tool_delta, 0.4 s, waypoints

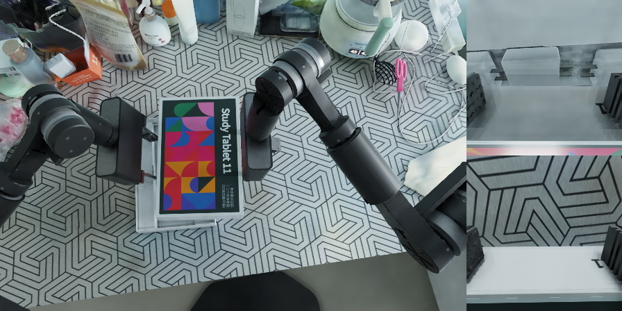R 29 762 248, -9 100 -1, 3 -1 -100, 80. L -170 761 244, 35 94 2, -3 -1 100, 80. Camera 840, 0 95 31, 100 0 0

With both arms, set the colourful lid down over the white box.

R475503501500500498500 L520492493499500497500
